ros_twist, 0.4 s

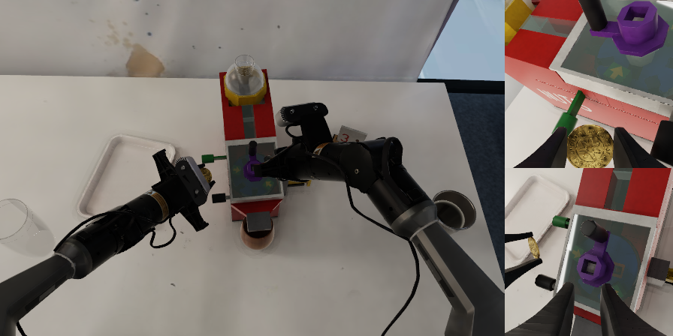R 355 -61 261, 44 50 -75, 42 -85 -33, 18. L 367 78 176, 71 -48 -51, -70 -51 -50, 33. Camera -5 -18 854, 50 0 -86, 2 -100 1

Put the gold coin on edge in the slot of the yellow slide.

right_twist: {linear: {x: -0.047, y: 0.048, z: 0.036}, angular: {x: 0.14, y: 0.01, z: 0.27}}
right_gripper: {position: 0.018}
left_twist: {linear: {x: -0.047, y: -0.100, z: 0.105}, angular: {x: -0.17, y: -0.35, z: -0.72}}
left_gripper: {position: 0.028}
